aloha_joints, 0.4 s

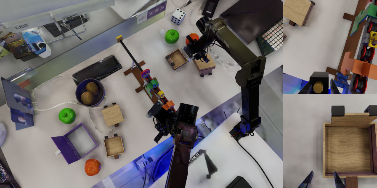R joints -13 131 117 -77 -31 -98, 450 -318 62, 5 49 -87, 99 -10 0, 22. L joints -54 106 114 -82 -27 -61, 296 34 227, 46 9 -88, 19 -98 0, 22. Camera 277 158 1062, 17 -16 -97, -63 -77 1
[-0.935, 1.852, 1.984, -1.436, -0.472, -1.067, 0.26, -0.218, 2.294, 2.049, -1.348, -0.540, -1.708, 0.26]

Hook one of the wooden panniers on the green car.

[-1.023, 1.903, 2.047, -1.401, -0.450, -0.968, 0.00, -0.218, 2.294, 2.049, -1.348, -0.540, -1.708, 0.25]
